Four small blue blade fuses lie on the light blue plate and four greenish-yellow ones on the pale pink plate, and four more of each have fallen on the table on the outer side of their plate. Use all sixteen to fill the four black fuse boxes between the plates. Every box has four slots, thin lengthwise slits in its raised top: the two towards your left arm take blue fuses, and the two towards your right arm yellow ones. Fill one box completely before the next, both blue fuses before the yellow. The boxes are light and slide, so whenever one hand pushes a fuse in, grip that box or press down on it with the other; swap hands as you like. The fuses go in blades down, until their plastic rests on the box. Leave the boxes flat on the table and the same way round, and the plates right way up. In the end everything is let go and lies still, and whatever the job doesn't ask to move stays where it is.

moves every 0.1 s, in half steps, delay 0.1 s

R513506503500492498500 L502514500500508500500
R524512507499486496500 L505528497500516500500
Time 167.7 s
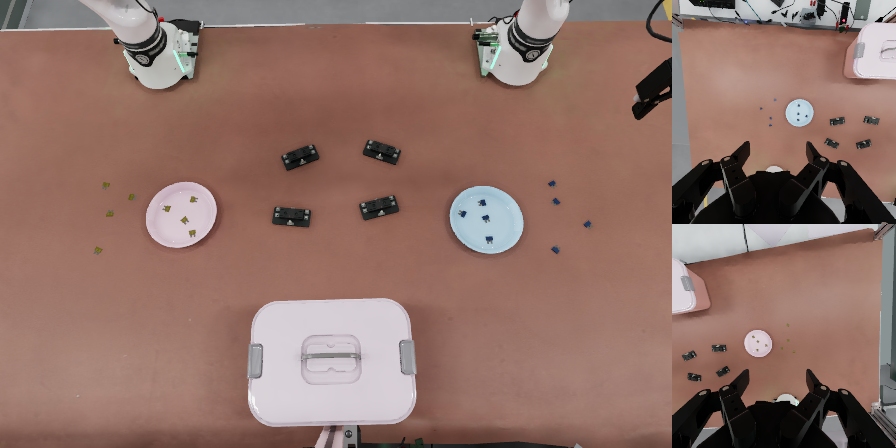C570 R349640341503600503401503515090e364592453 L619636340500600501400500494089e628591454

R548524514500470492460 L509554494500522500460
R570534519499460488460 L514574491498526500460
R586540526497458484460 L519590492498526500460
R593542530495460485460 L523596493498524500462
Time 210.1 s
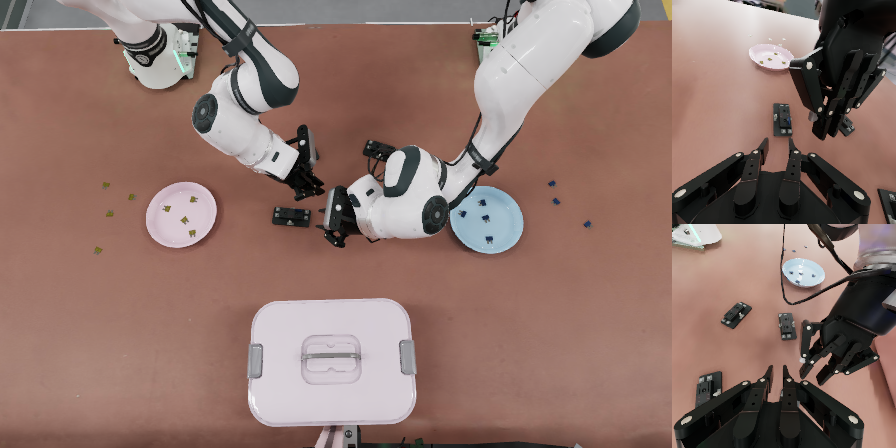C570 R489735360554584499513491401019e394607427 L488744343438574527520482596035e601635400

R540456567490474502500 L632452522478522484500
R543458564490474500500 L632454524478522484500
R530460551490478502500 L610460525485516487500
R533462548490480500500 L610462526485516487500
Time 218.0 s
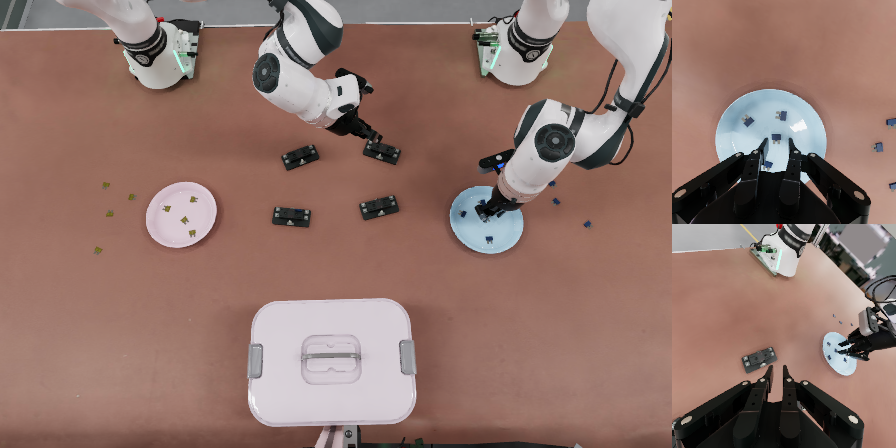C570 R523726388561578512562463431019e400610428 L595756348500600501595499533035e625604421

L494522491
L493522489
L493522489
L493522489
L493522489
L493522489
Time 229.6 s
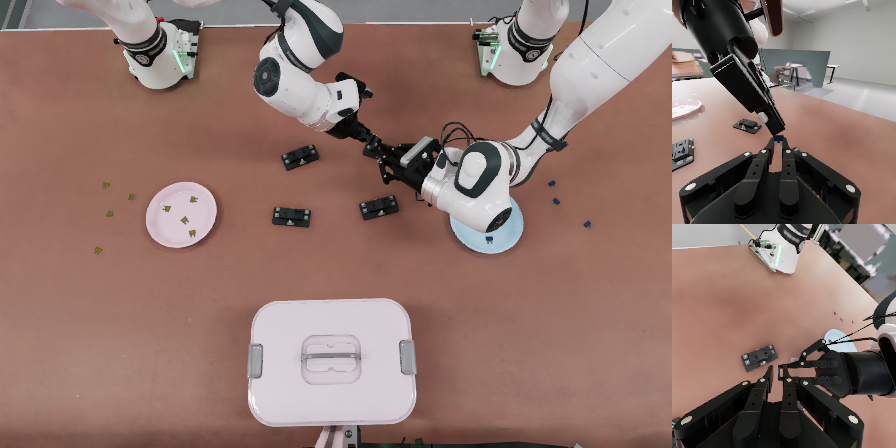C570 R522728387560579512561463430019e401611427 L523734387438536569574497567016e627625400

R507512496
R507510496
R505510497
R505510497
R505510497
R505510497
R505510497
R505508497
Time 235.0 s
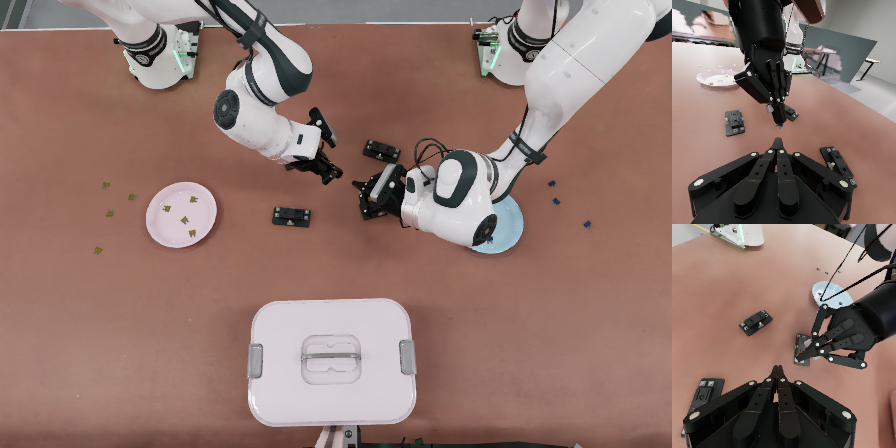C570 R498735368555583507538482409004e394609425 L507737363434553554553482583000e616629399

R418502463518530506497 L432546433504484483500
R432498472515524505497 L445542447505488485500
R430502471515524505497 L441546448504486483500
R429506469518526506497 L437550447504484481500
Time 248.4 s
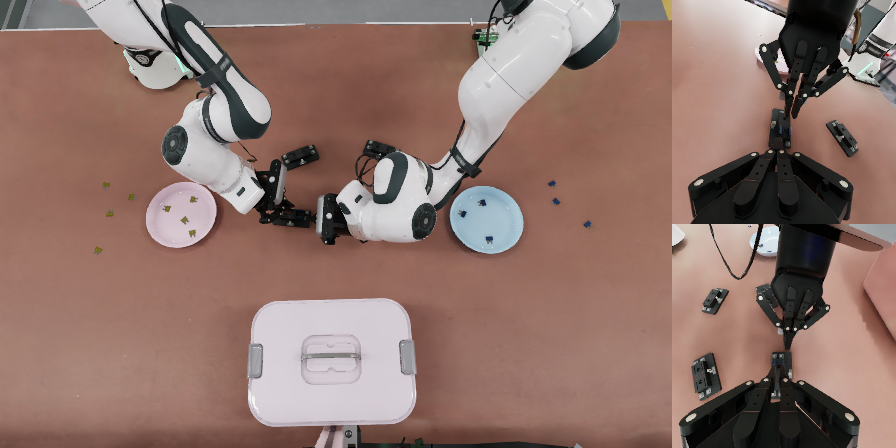C570 R468745349548588502489509401010e390610422 L479750346433568529509468594000e596642398

hold
R502502498
R502502498
R502502498
R495490497 L498490502494504501500
R489476496 L498482502490506502500
R465462498505510505525 L498468511482512502518
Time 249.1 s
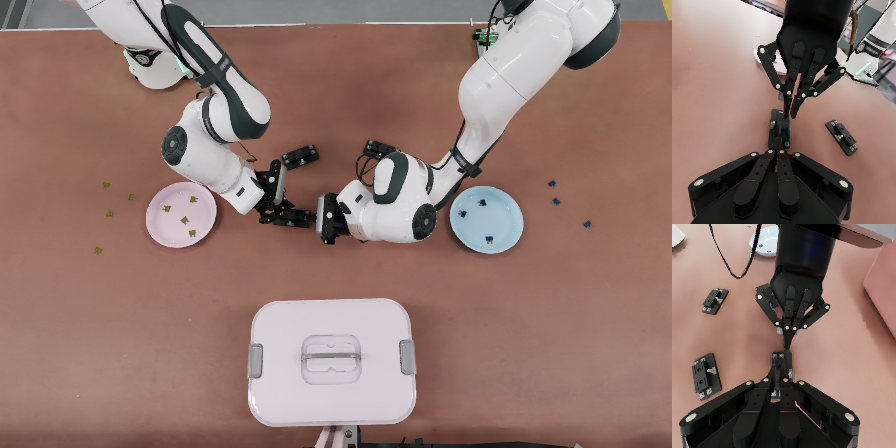C570 R468744350548588502489509401010e389609422 L479749346433568530511469595000e596641399

R443448501510522510525 L498458519476516503518
R417446506513526513524 L498456529472518502517
R400452512512526518511 L501458539472516502505
R396462519510522518500 L501464543473514500500
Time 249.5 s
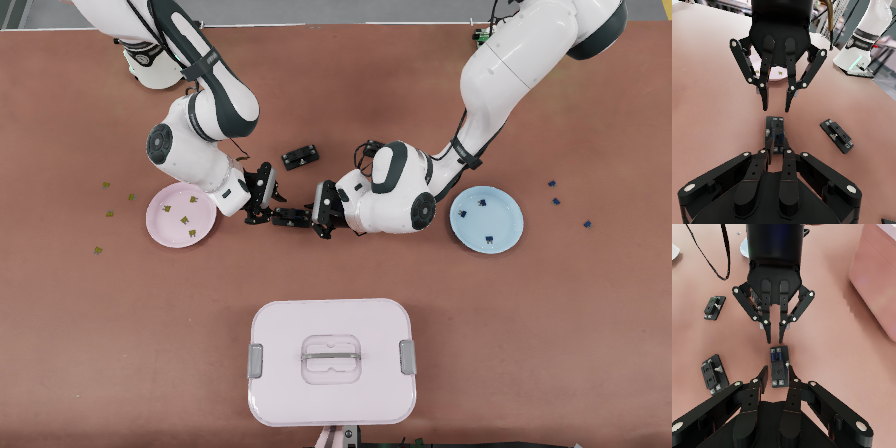C570 R460738348546589503476516404035e386605426 L477742350433568528521481596018e597636401

R394472520508520519500 L502470547475514499500
R392480522508520517500 L502474547477514499500
R390486521508520517500 L500474547477514499500
R412490518505514513500 L502482534482510500500
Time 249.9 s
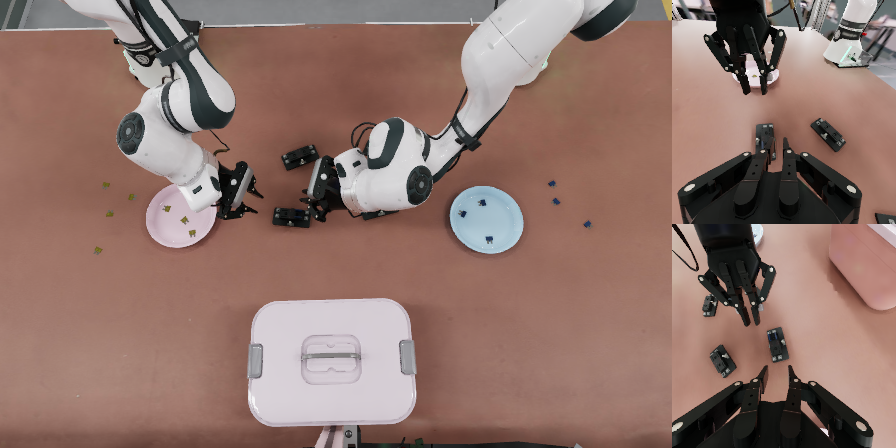C570 R447735349542591502464519408035e383601432 L477738357434570527528490595018e598630404

R411490516505514513500 L502482534482508500500
R409490514505516515500 L500482537480510500500
R398492513505520515500 L497480544478510501500
R414492511505514513500 L498482535482508500500
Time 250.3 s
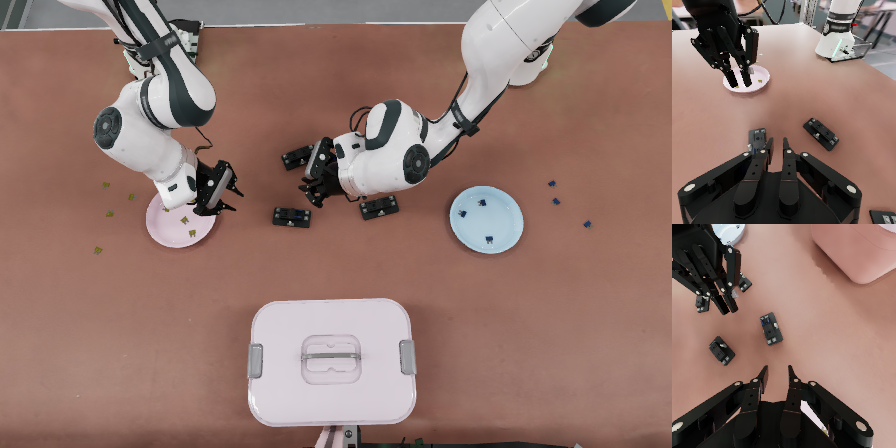C570 R435734350538592502454521413035e380599436 L476735363435572525534498594018e598625408

R411492514505514513500 L496482538482508500500
R409494514505516513500 L496480538482510502500
R399494515505520515500 L493480543480512502500
R415494513503514514500 L493482534482508502500
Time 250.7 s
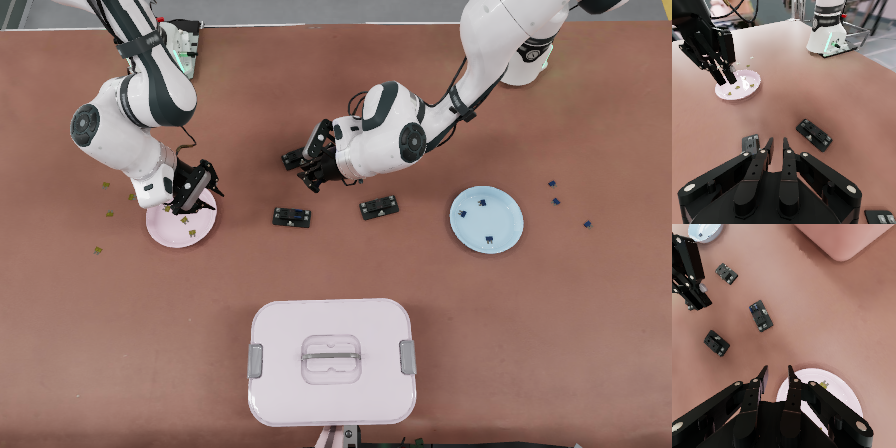C570 R421734351534594502444522420035e377597439 L475733372436574523540507591018e599620411

R413494513503514514500 L493482534482508502500
R410496512503516514500 L492480537482510502500
R400498512503520516500 L491478541480512502500
R416498511503514512500 L491480533482508502500
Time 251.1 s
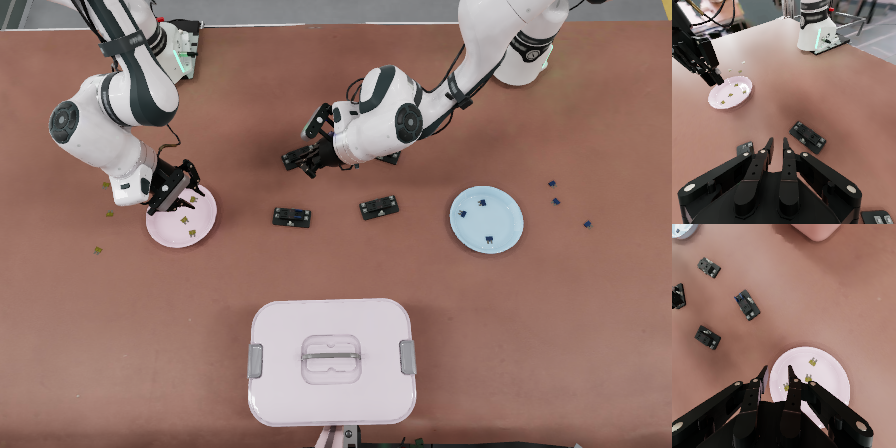C570 R409735352530596502435521427035e374596441 L475731378437575521546514588018e599618414

R415498513503516512500 L492480528482508502500
R410498512503516514500 L492482526480510502500
R400500512503520516500 L490482529478512503500
R419498512503514514500 L490484521482510502500
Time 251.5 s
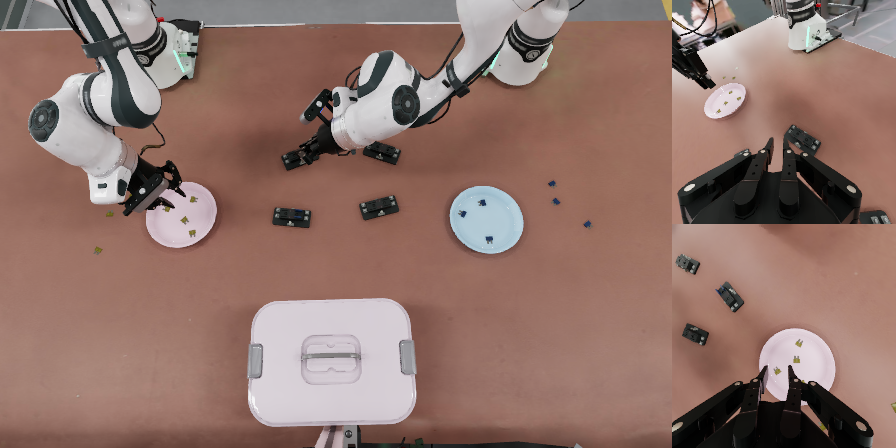C570 R397736353526597501427520435035e372595442 L474730384438576519551521583018e599615416

R416500511503514512500 L489484517482510502500
R414502511503516512500 L490484512480510500500
R402506512503520514500 L489484513478512501500
R418504510501516514500 L488486511482510500500
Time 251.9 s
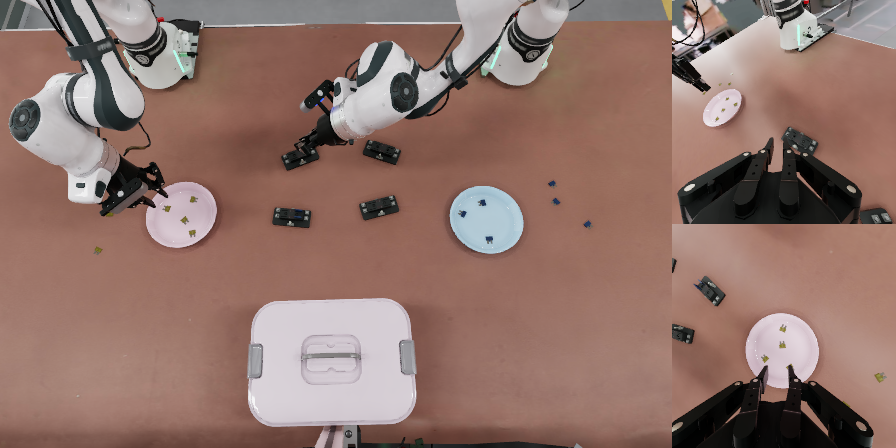C570 R387737354523597502420520443035e370595443 L474729387438577518555526579018e599614418

R416506509501516514500 L487486507480512500500
R413508507499516515500 L488488503478514501500
R405510507499518515500 L487488499476514501500
R419508504499514513500 L487488499480512500500
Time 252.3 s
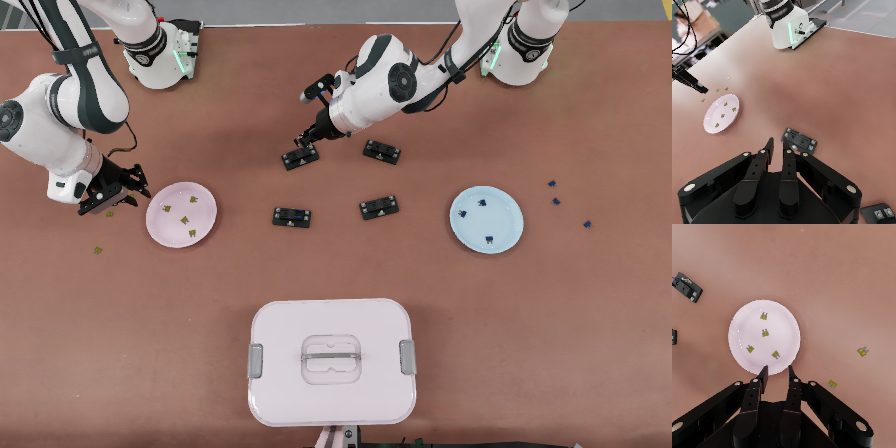C570 R373739356518598502413517453035e367595442 L474729390439578516560532573018e599612420

R416514502499516515500 L487488497486508501500
R414520501499518515500 L487488495490504500500
R404528501500520516500 L488488490490502500500
R422526499499514515500 L488488490492502500500
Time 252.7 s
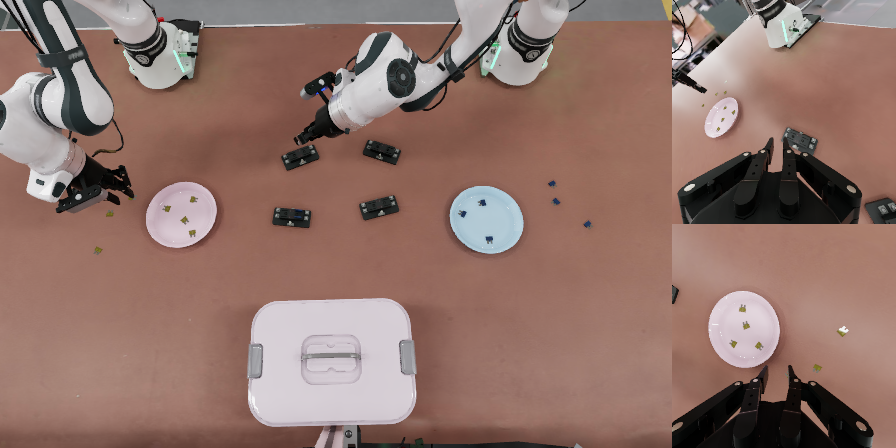C570 R362740357515599501408515464035e366595442 L474729390440578515562535570018e599612420

R425534496500516516500 L488488492492500500500
R433538494500516516500 L488488492492500502500
R437542492500518516500 L488490492492500502500
R445538492499514515500 L488490492494500501500
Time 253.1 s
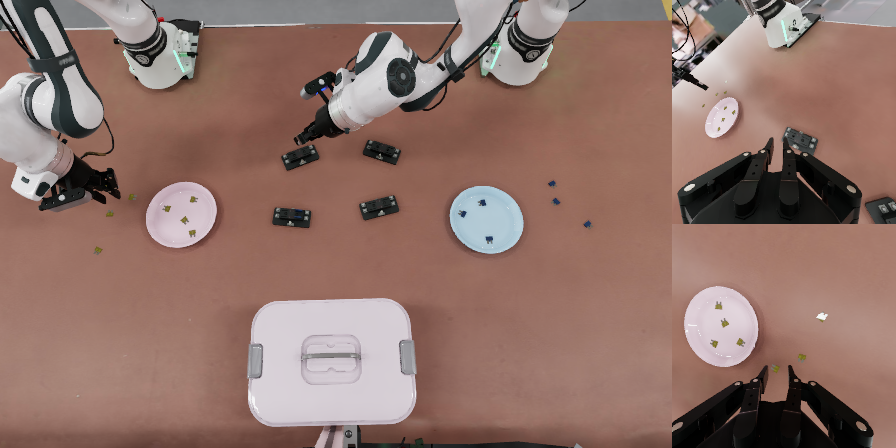C570 R353743358511599501404511474035e364595440 L474729390440578515563535570018e599612420

R451538492499512515500 L488488492494500501500
R457534491499512515500 L486488491494500501500
R463532490499512515500 L486488491494500501500
R467530491499510515500 L486488491494500501500
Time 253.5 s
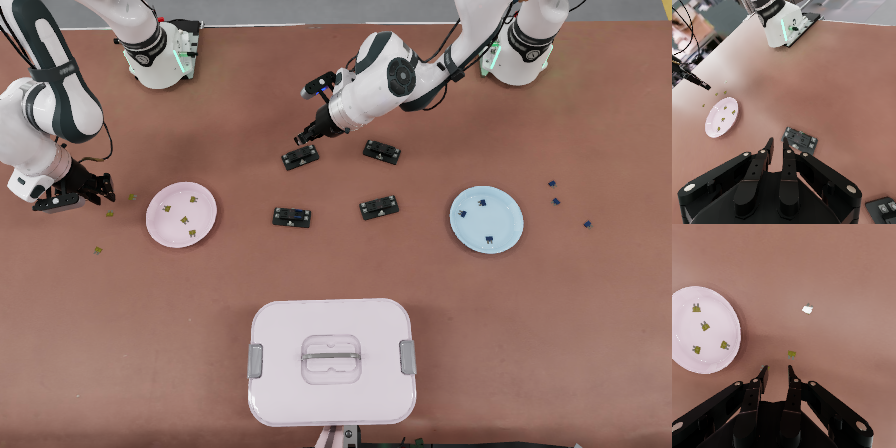C570 R349747358508600501402508482035e364597438 L474729391440578515563535570018e599612420

R471528490499508515500 L486488491494500501500
R475524489499506513500 L486488491494500501500
R479524488499506513500 L488488492
R483526487499506513500 L488490494
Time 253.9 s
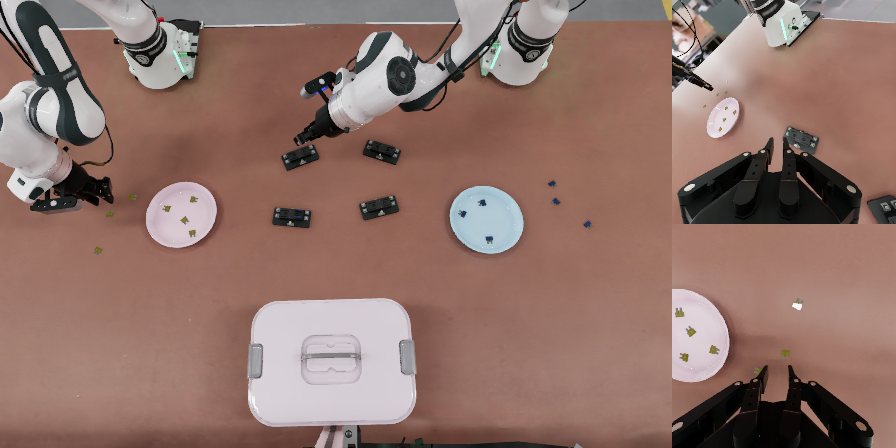C570 R346750359506600501401506490035e364598435 L474728390440579513563537568018e599612420

R485526487497504513500 L489492496
R487522489498500511500 L491494498
R489518488498496509500 L491496498
R490512490498496509500 L491496498
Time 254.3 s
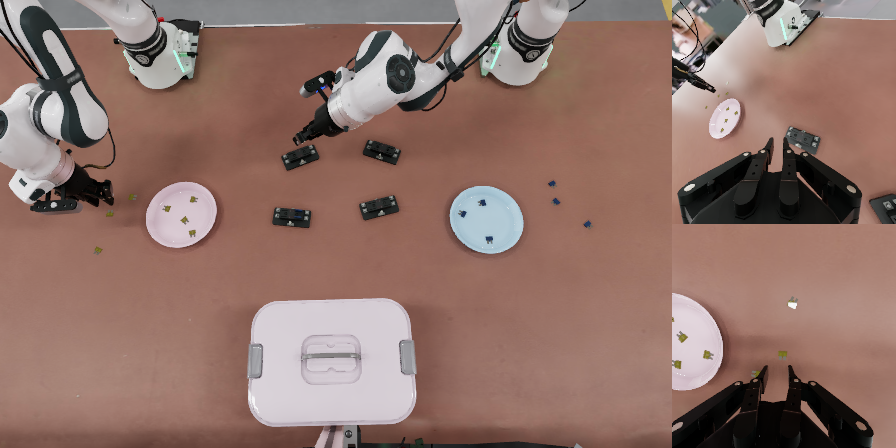C570 R345751359504600501400504494035e364598434 L474728390439579513563538567018e599612420

R489510488498496509500 L491496498
R489510488498494509500 L491496498
R489510488498494509500 L491496498
R491510488498494509500 L491496498
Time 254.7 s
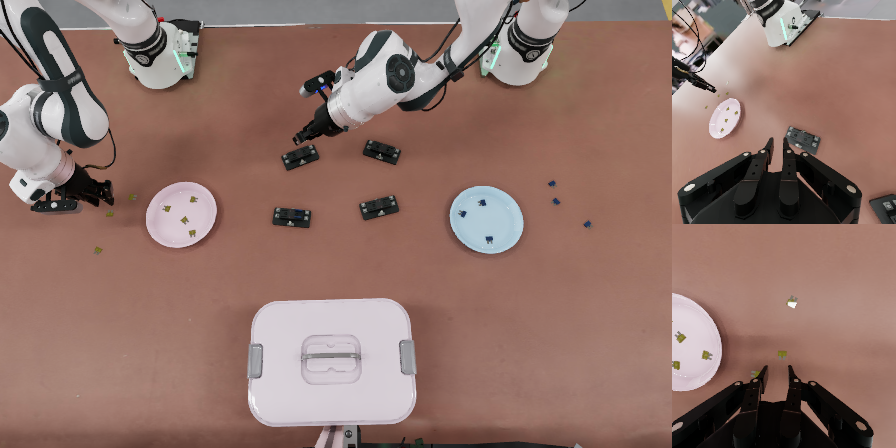C570 R345751359504600501400504494035e364598433 L473728390439579513563538568018e599612421

R491510488498494509500 L493498497
R491510488498494509500 L497500497
R489510488498494509500 L499502496
R489510488498494509500 L500504498
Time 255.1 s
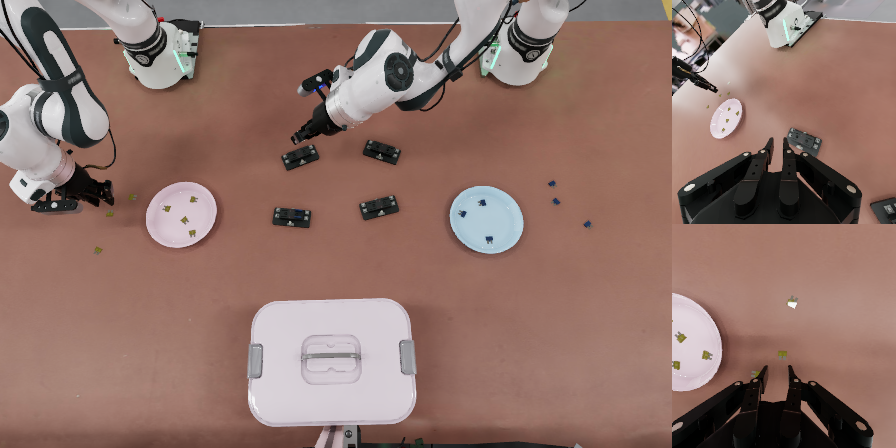C570 R345751359503600501400503494035e364598433 L472727390439578513562537569018e599612421

R492510490497496507500 L502504498
R494508491497496505500 L502504498
R494508491499496504500 L502504498
R494506493499496504500 L502504498
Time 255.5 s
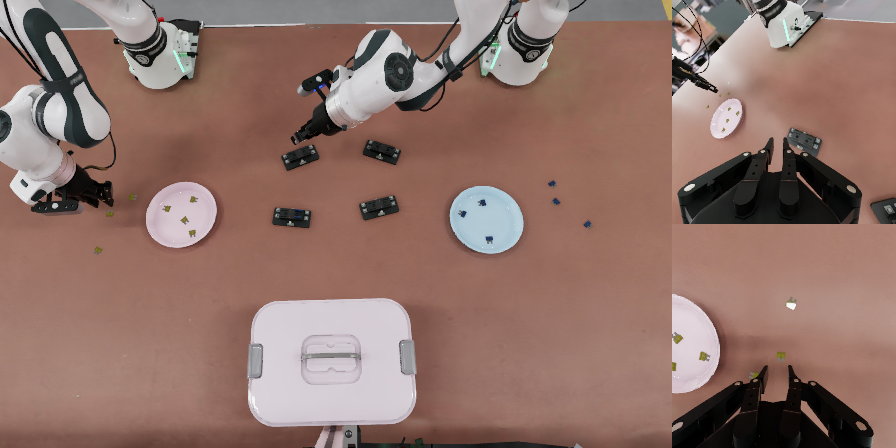C570 R345752358502600500400502493035e365599433 L472727390439578513562537569018e599612421

R494506493499496504500 L502504498
R494506493499496504500 L502504498
R494506493499496504500 L502504498
R494506493499496504500 L500504498
R494506493
R495506495
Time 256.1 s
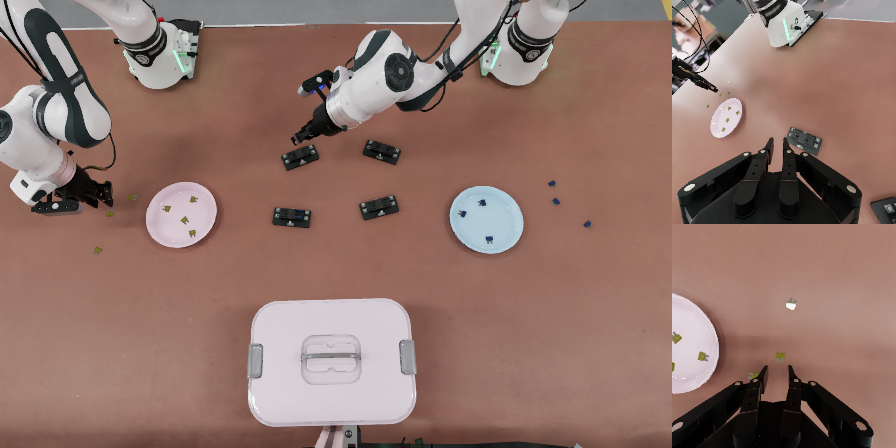C570 R344752358501600500400501492035e365599433 L473727389439578512562537569018e599612421

R497504497
R499502496
R499500496
R499498496
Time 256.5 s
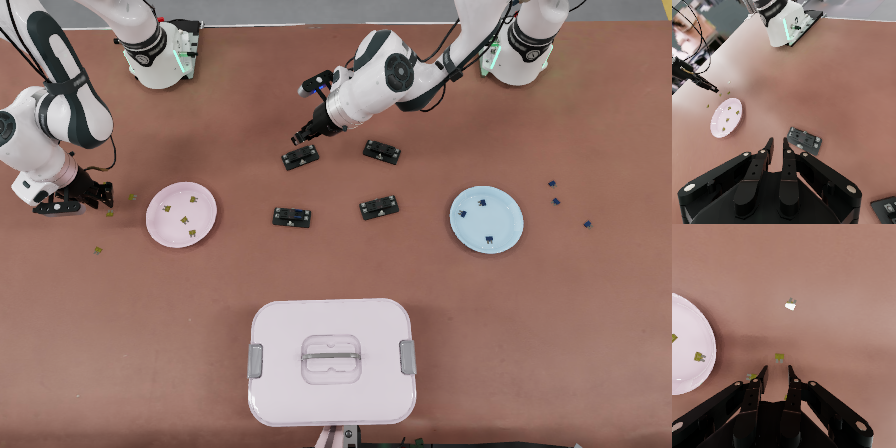C570 R344753358500600500400500492035e365599432 L473727389439578512562537569018e599612421

R499498496
R499498496
R499498496
R499498496
R499498496
R499498496
R499498496
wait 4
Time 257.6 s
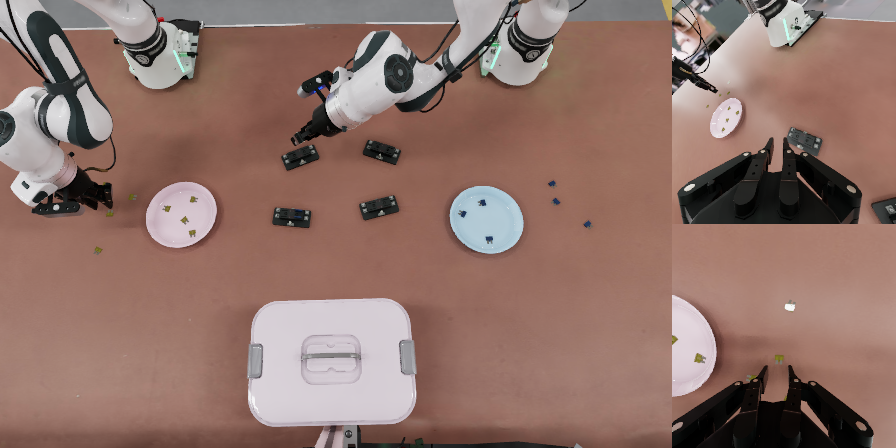C570 R344753357500600499400500492035e365599432 L472727389439578513562537569018e598612420

hold
R500514498500508500500
R501524496500514500500
R501528494500516500500
R502528491500512500500
R504526491500508498500
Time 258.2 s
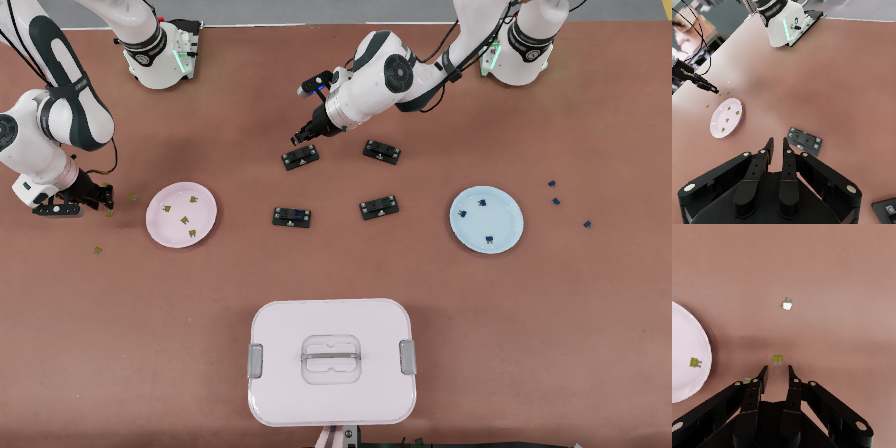C570 R343755357499600500400499497035e365600430 L472727389439578513562537569018e598612420

R506524492
R508522492
R511518493
R511516493
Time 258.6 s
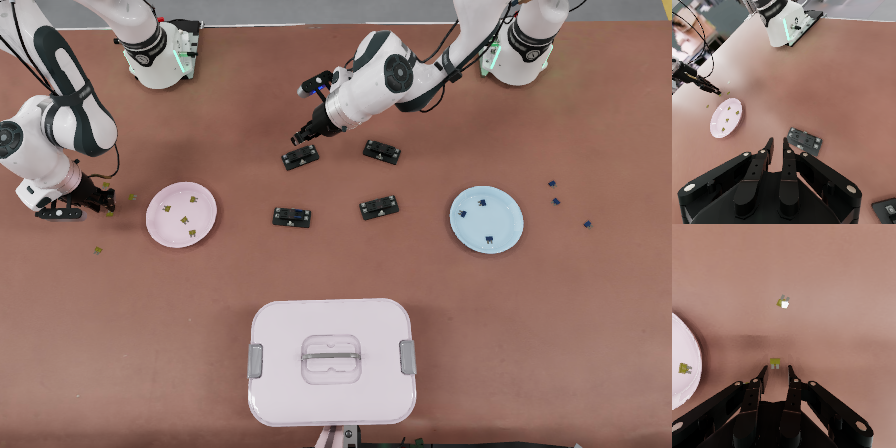C570 R343758357498600501400498498035e366602427 L472727389439578513562537569018e598612420

R511512493
R511508493495502497500
R509506494495502497500
R509506496497502495500
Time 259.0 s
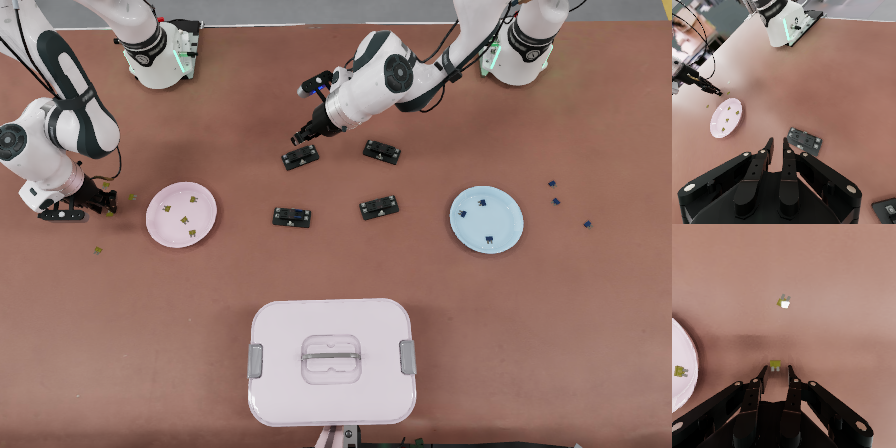C570 R343760357498600501400498498035e366603425 L472727389439578513562537569018e598612420

R509506496497502495500
R511506495497502495500
R509506496
R509506496
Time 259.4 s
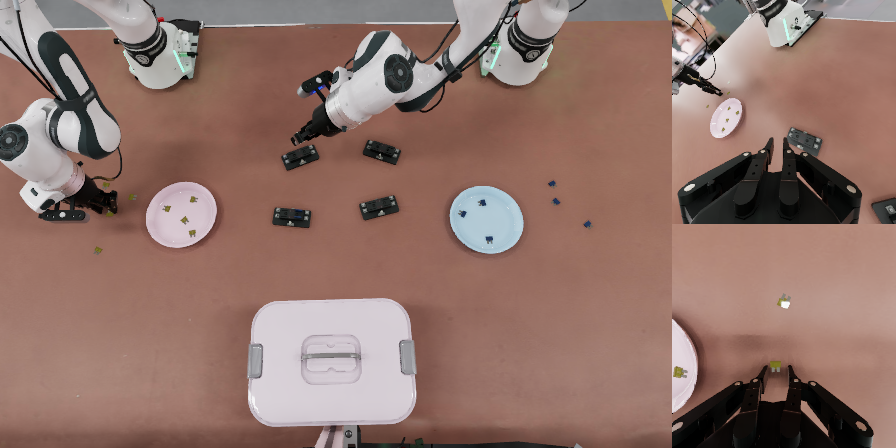C570 R343760357498600501400498498035e366603425 L472727389439578513562537569018e598612420

R507506496
R507506496
R507506494
R507504494
R507504494
R507502494497502495500
R507502496497502495500
R507502496497502495500
R507502496
R507502496
R507502496
R505502497
hold
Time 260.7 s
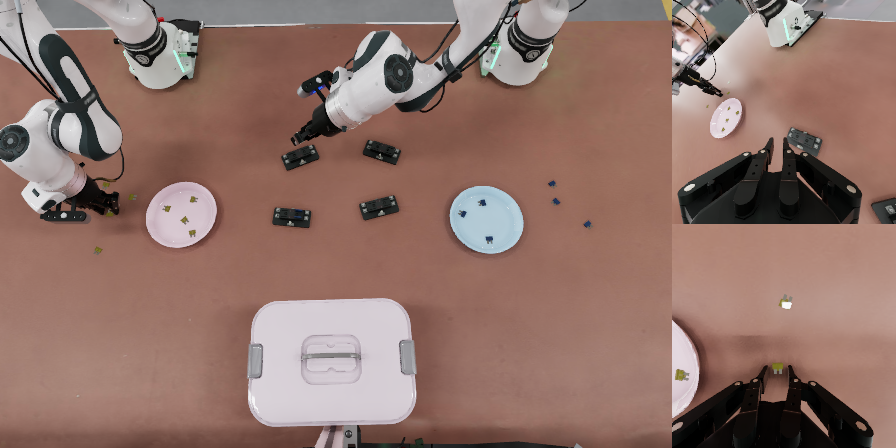C570 R344761356500600500400500500035e366604424 L472727389439578513562537569018e598612420

hold
hold
hold
hold
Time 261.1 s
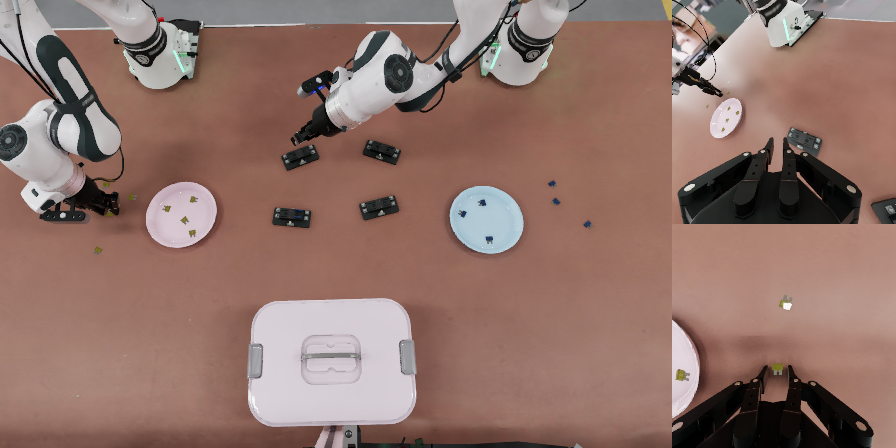C570 R344761356500600500400500500035e365604424 L472727389439578513562537569018e598612420

hold
R500500502500500500465
R500500502500500500465
R500500502500500500467
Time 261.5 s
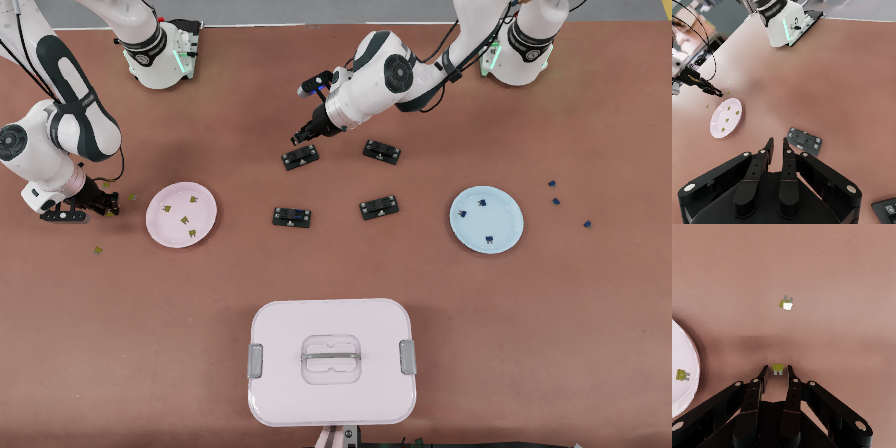C570 R344761356500600500400500499026e365604424 L472727389439578513562537569018e598612420

R503498503500500500483
R503496505500500500484
R503496505500500500484
R503486505500500500484
R503476505
R512458508505488497490
R518440508509478494490
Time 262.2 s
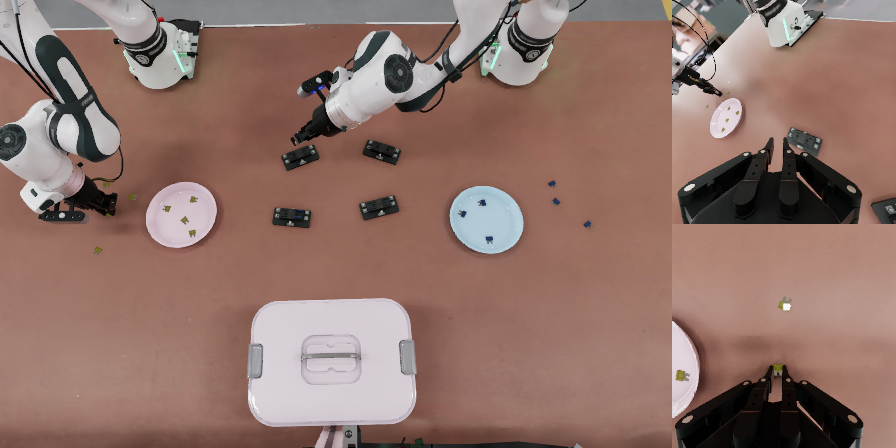C570 R344761356500600499400500499017e365603425 L472727389439578513562537569018e598612420

R538422514513466487490
R553408517515456484490
R570408521515452482490
R577412526515452482490
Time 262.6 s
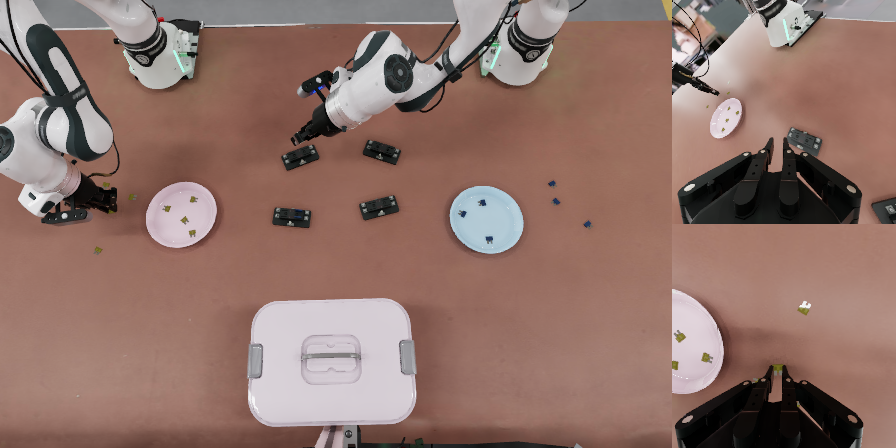C570 R351753356508599507402509480017e365601429 L472727389439578513562537569018e598612420

R559432526511464487490
R559444528509464486490
R564450531511462483490
R555458527509470486490
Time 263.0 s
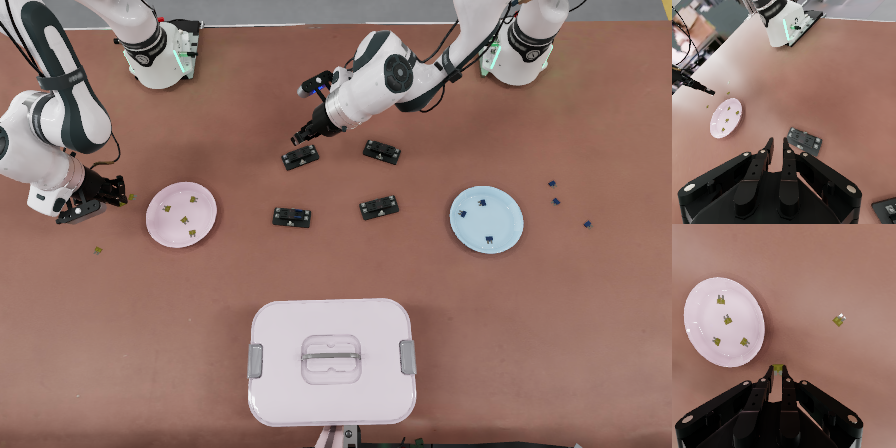C570 R360746358513598513408517464017e366598434 L472727389439578513562537569018e598612420

R565458524509468484490
R573456525508466480490
R563460523509470484490
R569460525508468482490
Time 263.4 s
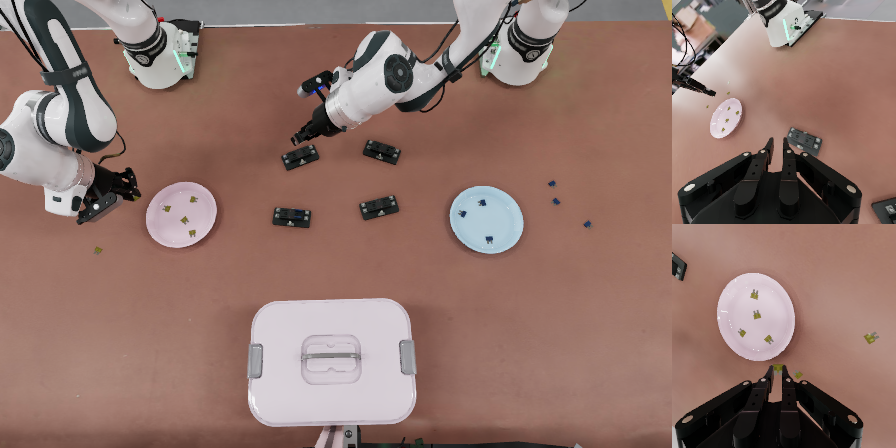C570 R372743360519596520419527448017e367598435 L472727389439578513562537569018e598612420

R576460526508466480490
R563464525506472482490
R569464525506470480490
R576466526505466478490
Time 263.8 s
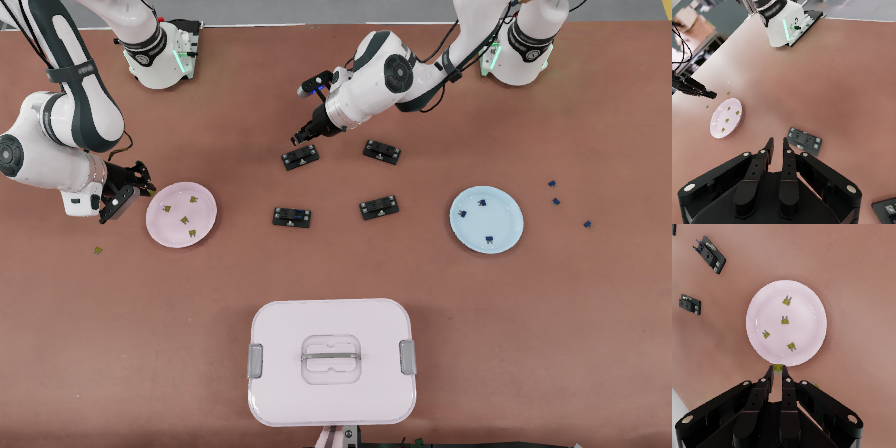C570 R382740363525593526431536437017e368598435 L472727389439578513562537569018e598612420

R565468524506472480490
R573470523505470478490
R577472524505468476490
R564478520504472481490
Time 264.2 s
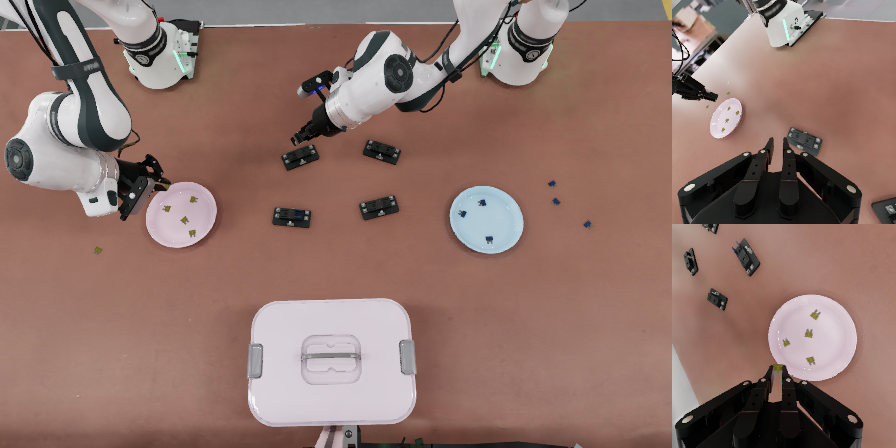C570 R392737365530590531445543428017e369598435 L472727389439578513562537569018e598612420

R570482521506470480490
R577484524505468476490
R566488520506474480490
R572492519505472478490
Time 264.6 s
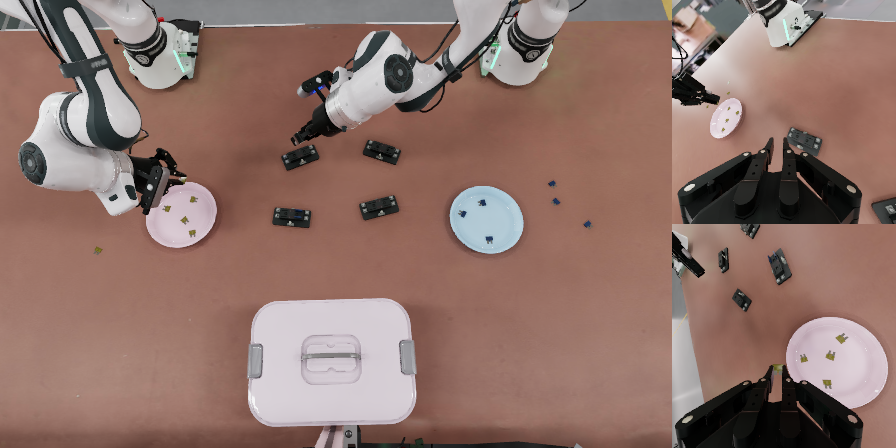C570 R403735368536586536462549421017e370598435 L472727389439578513562537569018e598612420

R576492520505468474490
R563492517505474478490
R569494517505472476490
R576492520505470474490
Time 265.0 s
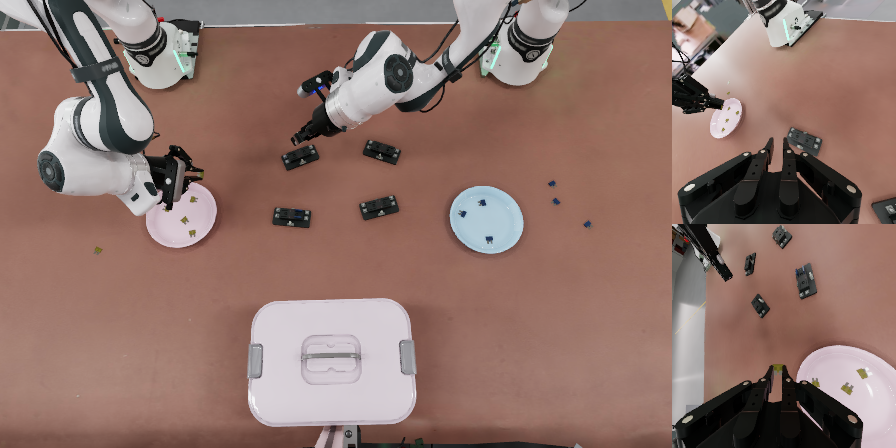C570 R413734370541581541480552417017e372599432 L472727389439578513562537569018e598612420

R566492518503474479490
R572494519503472475490
R579494521502470471490
R564494519503476477490
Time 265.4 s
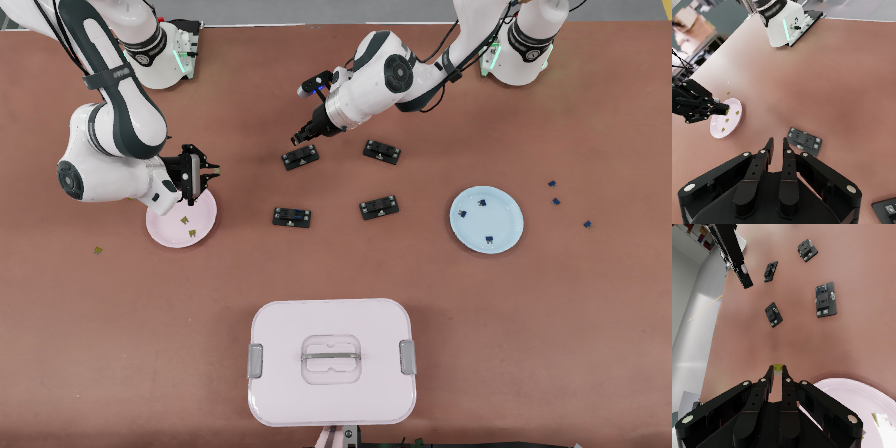C570 R426733372546575547502552415017e374601428 L472727389439578513562537569018e598612420

R568496520503474475490
R577496522502472471490
R564494519503476475490
R570496521500476473490
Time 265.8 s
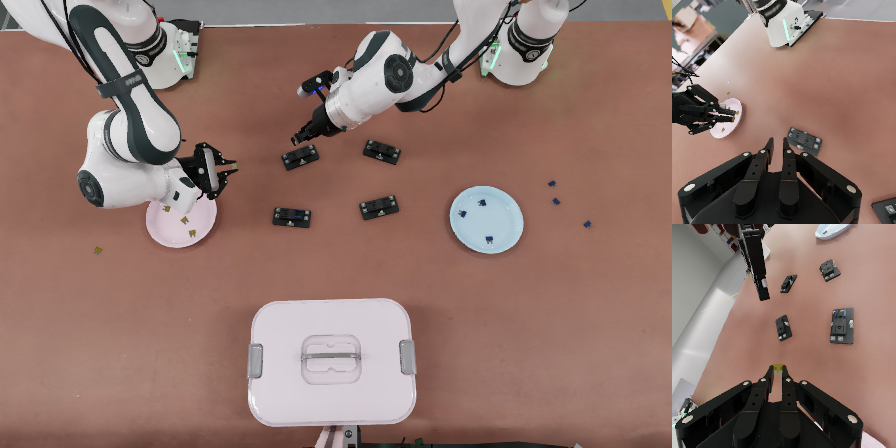C570 R437733375550569552520549415017e375604425 L472727389439578513562537569018e598612420

R577496522499474469490
R564496520501478475490
R569496524500476473490
R575498524499476469490
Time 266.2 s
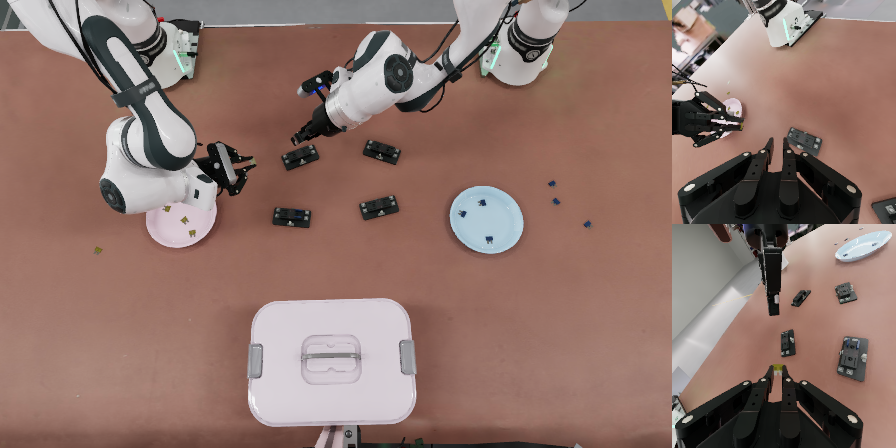C570 R447733377554563556536543417017e377607421 L472727389439578513562537569018e598612420

R562498521500480473490
R569500524500478471490
R567500524499478469490
R561498523500480473490
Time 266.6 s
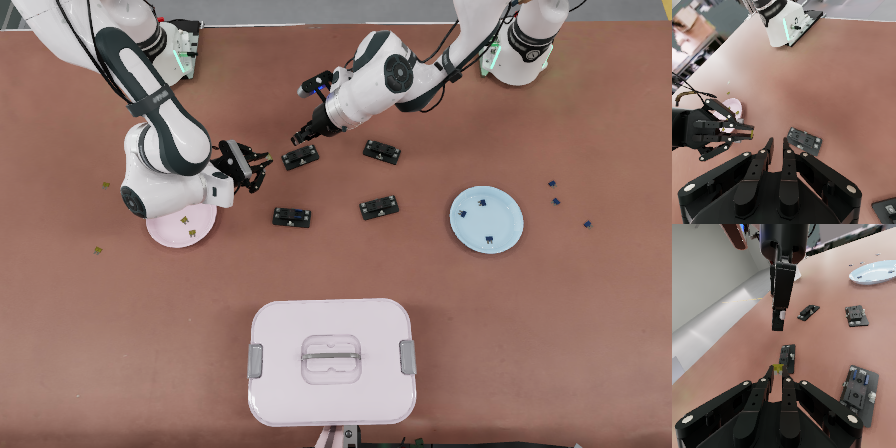C570 R458733380557556560551533420017e378610417 L472727389439578513562537569018e598612420

R556500522500480471490
R548500520500482473490
R541500519498482474490
R530498516500486480490
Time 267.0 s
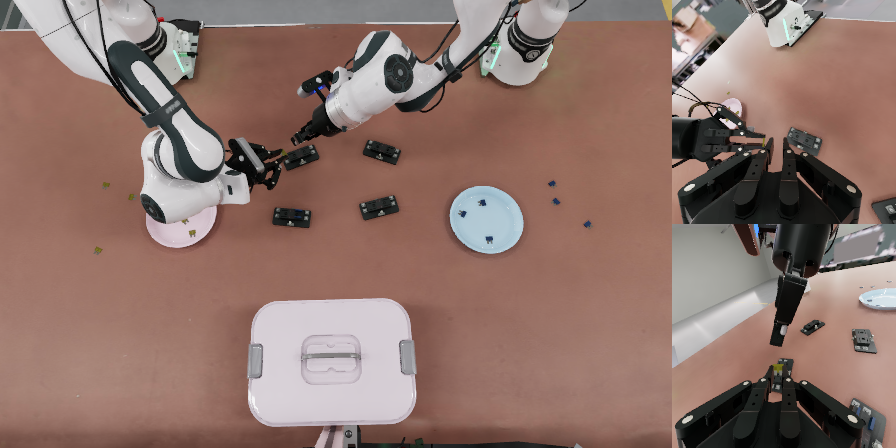C570 R466734383560549563561522424017e379614413 L472727389439578513562537569018e598612420

R526498515500486480490
R520496514501488479490
R518494515501488479490
R516496515501488477490
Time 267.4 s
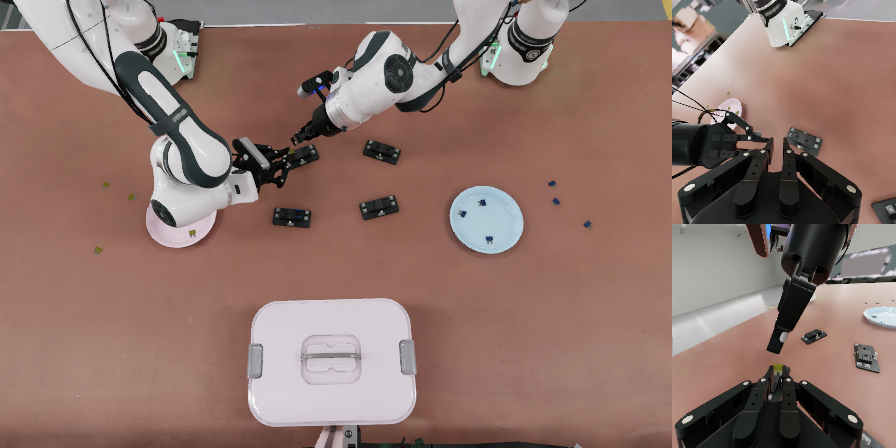C570 R470734384561545565568513427017e380617410 L472727389439578513562537569018e598612420

R511494514502490483490
R511494514502490483490
R509494514502490483490
R507494513503492487490
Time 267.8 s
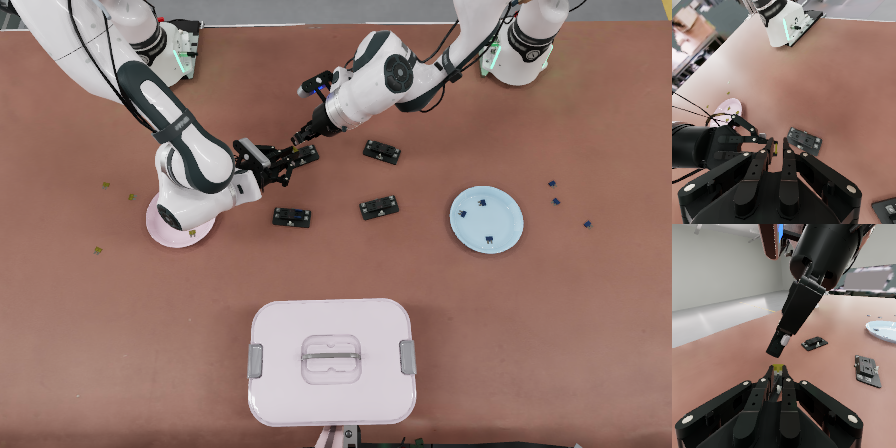C570 R472734385563540567571505430017e380619408 L472727389439578513562537569018e598612420

R502494510504494491490
R498494509505496497490
R497492507506496499490
R495490507506496499490
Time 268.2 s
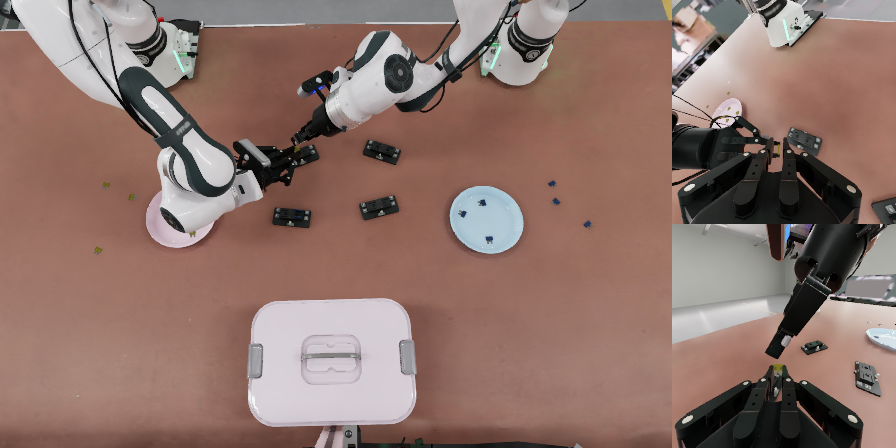C570 R473735385563539567572502431017e380620407 L472727389439578513562537569018e598612420

R496490509506496499490
R496492509
R496494509
R496494509
R496494509
R496494509
